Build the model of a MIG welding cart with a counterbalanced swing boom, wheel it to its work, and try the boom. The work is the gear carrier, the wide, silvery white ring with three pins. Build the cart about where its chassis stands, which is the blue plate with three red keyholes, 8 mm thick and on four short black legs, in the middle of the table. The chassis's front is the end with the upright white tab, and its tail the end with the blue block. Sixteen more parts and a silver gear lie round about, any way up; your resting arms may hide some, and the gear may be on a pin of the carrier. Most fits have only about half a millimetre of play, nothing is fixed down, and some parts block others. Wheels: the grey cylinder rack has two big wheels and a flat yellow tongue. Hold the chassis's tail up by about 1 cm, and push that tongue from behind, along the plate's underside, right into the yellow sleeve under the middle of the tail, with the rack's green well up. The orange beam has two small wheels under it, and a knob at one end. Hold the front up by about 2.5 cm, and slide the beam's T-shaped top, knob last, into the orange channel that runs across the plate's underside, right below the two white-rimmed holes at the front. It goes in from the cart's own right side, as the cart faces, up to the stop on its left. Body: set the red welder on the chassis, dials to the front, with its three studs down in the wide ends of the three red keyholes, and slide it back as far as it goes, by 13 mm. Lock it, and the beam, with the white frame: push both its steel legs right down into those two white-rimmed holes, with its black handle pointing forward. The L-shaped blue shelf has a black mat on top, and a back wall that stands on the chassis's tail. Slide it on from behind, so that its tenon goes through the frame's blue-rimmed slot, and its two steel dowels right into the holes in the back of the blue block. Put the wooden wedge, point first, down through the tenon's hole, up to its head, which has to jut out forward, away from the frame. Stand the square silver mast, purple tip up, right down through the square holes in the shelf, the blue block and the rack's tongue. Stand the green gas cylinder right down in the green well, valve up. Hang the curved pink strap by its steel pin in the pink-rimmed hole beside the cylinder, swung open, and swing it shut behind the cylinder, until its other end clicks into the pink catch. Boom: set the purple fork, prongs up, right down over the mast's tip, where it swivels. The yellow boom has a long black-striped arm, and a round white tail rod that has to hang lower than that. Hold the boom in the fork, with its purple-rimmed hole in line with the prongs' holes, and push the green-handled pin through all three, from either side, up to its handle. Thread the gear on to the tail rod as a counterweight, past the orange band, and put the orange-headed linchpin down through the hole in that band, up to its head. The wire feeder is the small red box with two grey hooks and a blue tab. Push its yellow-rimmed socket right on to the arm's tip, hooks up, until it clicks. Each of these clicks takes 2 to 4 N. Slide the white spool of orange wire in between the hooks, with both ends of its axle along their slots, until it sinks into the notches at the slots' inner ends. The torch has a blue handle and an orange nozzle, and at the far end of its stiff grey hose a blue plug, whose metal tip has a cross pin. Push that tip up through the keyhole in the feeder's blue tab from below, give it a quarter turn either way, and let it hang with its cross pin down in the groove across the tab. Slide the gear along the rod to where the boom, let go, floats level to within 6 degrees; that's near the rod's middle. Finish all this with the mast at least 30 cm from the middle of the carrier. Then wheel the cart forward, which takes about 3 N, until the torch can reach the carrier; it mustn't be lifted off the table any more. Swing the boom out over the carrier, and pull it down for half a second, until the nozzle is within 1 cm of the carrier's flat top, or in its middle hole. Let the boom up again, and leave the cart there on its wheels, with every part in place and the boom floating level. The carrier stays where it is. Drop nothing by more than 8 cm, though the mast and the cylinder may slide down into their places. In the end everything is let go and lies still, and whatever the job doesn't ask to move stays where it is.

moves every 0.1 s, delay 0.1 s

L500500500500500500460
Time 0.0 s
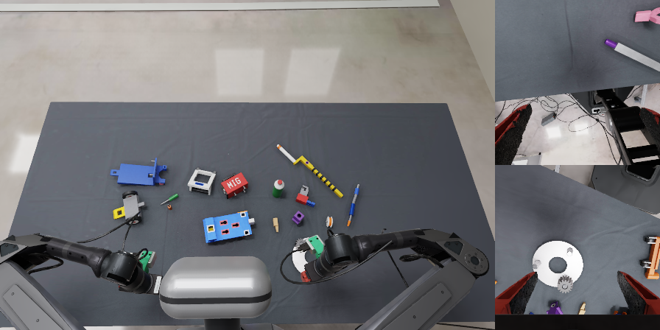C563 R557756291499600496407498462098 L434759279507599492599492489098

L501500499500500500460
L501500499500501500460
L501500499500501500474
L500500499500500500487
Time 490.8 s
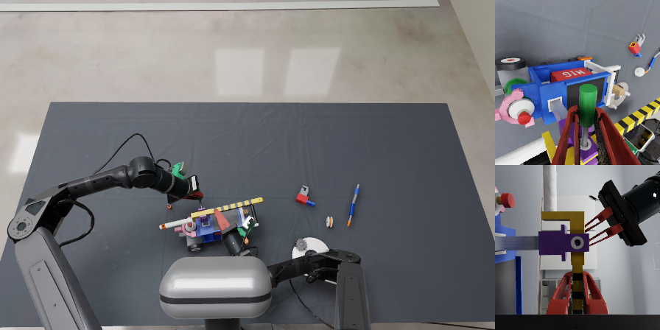C563 R479747336451499587501400499012 L468746345551586505584449519012

L501500498
L501500497
L501499497
L501500497
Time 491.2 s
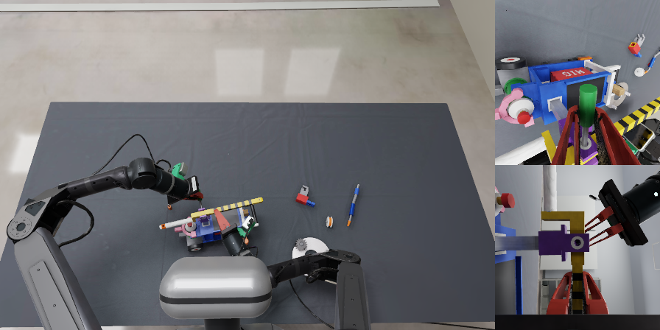C563 R478747336451499587501400499012 L468746344551586506584449519012

L501500497
L501500497
L501500498
L501500498
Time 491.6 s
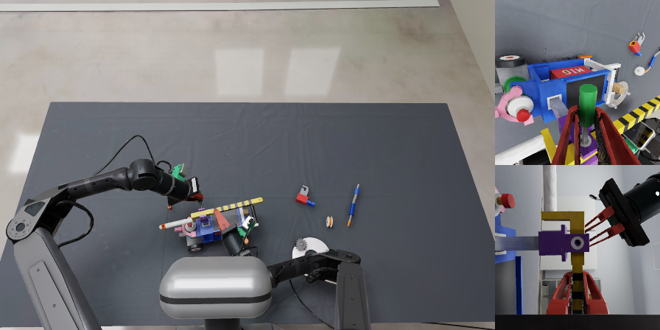C563 R478747336451499587501400499012 L468746344551586506584449519012

L501500497
L501500497
L500500497
L500500497
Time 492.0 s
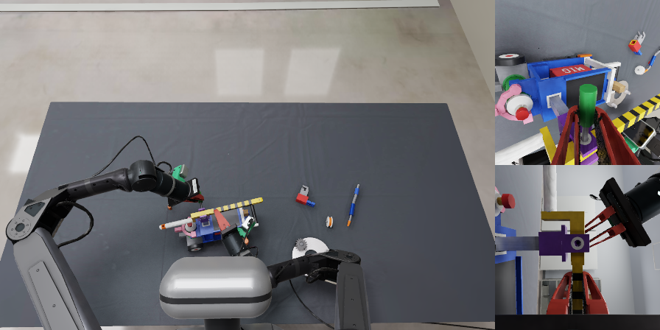C563 R478747336451499587501400499012 L469746343551586506584449519012

L501500497
L501500497
L501500498
L501500497
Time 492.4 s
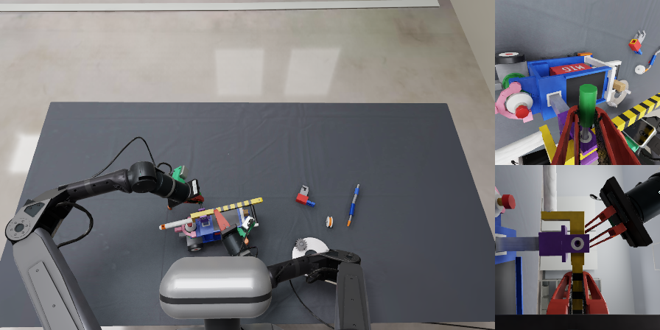C563 R478747336451499587502400499012 L469746342551586506584449519012

L501500497
L501500497
L501500497
L501500497
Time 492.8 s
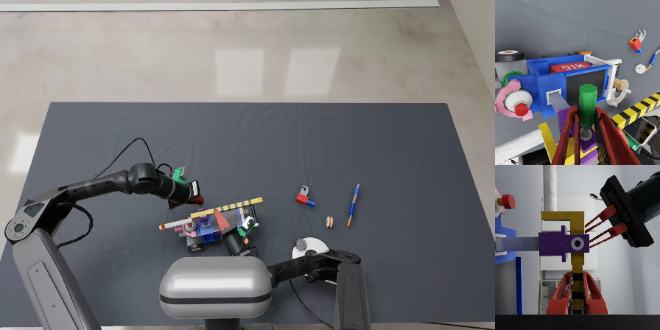C563 R478747336451499587502400499012 L469746341551586506584449519012

L501500497
L501500497
L501500498
L501500498
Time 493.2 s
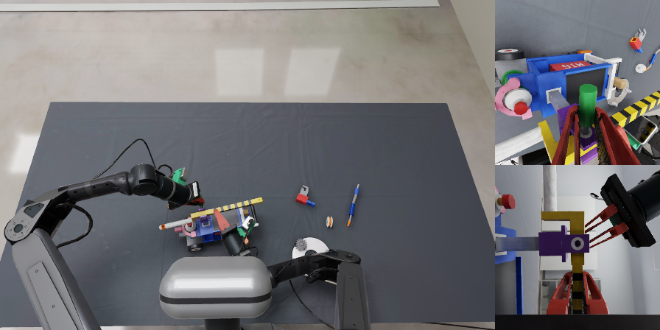C563 R478747336451499587502400499012 L469746340551586506584449519012

L501500497
L501500496
L501500496
L501500497
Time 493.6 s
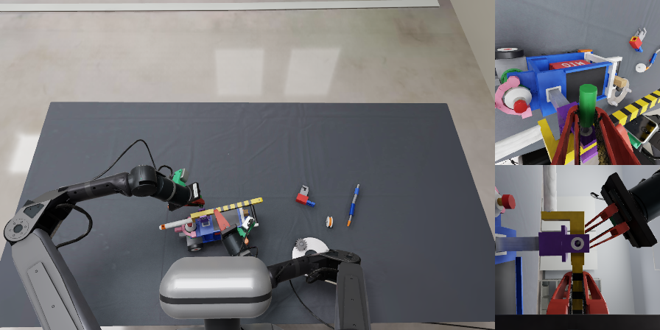C563 R478747336451499587502400499012 L469746339551586506584449519012

L501500497
L501500496
L501500497
L501500497
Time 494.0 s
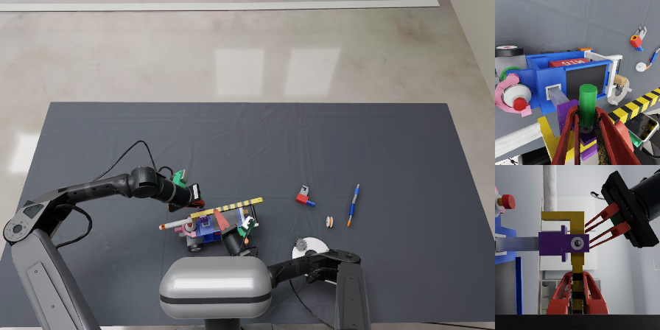C563 R478747336451499587502400499012 L470746338551586506584449519012

L501500497
L501500497
L501500497
L501500496
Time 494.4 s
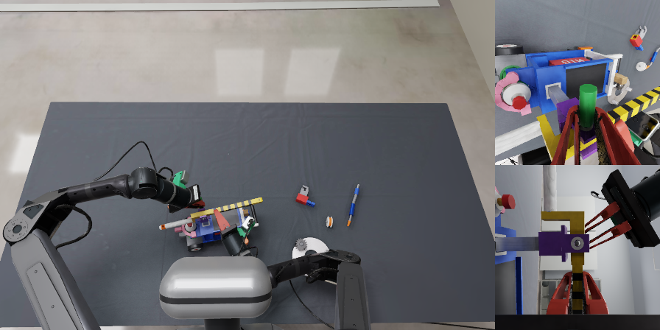C563 R478747336451499587502400499012 L470746338551586506584449519012

L501500496
L501500497
L501500498
L501500498
